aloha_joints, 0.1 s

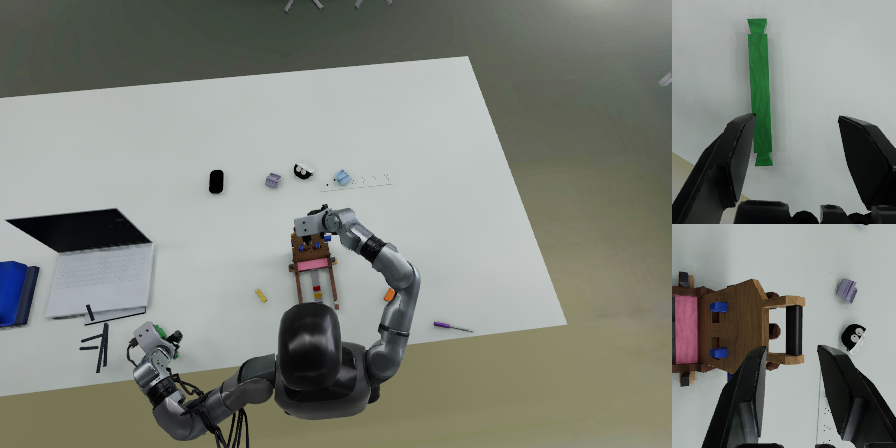R joints -119 -45 91 21 49 21 47, 387 12 216, 34 51 -79, 90 9 44, 33. L joints 35 64 56 8 -74 66 -4, 105 454 59, 39 22 -89, 56 -83 4, 55. Camera 24 -35 1083, 38 -3 -93, -7 -100 0
[0.609, 1.117, 0.986, 0.138, -1.299, 1.147, -0.078, 0.67, -2.078, -0.781, 1.581, 0.364, 0.850, 0.374, 0.819, 0.40]

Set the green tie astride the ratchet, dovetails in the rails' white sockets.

[0.676, 1.083, 1.091, 0.113, -1.302, 1.144, -0.054, 0.68, -2.078, -0.781, 1.581, 0.364, 0.850, 0.374, 0.819, 0.42]
